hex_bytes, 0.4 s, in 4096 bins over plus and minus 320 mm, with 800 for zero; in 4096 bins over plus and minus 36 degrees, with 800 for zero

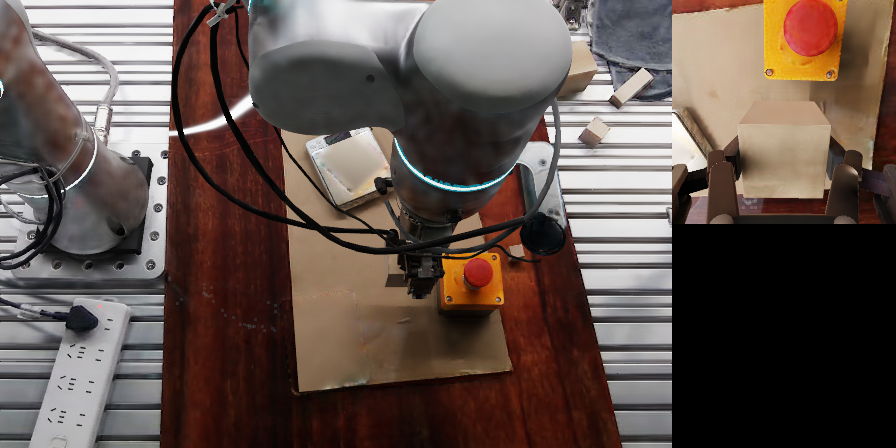R 93 726 243, 0 100 0, 2 0 -100, 61. Camera 843, 0 93 37, 100 0 0

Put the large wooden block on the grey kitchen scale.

6D94558B07FF8163FEC91
